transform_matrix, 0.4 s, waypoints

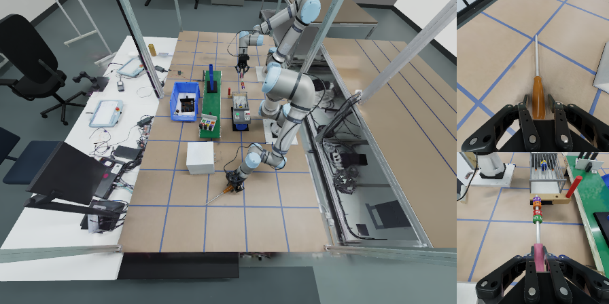R 304 -142 130, -2 51 -86, 100 5 1, 20. L 401 844 20, 35 24 -91, 56 -83 0, 49. Camera 461 1142 1032, -4 -49 -87, -100 0 5
right matrix: -0.043 0.999 -0.020 0.304 0.859 0.047 0.510 -0.142 0.511 0.005 -0.860 0.130; gripper: 0.020
left matrix: 0.749 0.564 0.347 0.401 0.513 -0.826 0.236 0.844 0.420 0.001 -0.908 0.020; gripper: 0.049

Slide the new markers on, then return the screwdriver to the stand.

right matrix: -0.043 0.999 -0.019 0.304 0.859 0.047 0.510 -0.142 0.511 0.005 -0.860 0.130; gripper: 0.000
left matrix: 0.749 0.565 0.346 0.401 0.513 -0.825 0.236 0.844 0.419 0.001 -0.908 0.019; gripper: 0.009
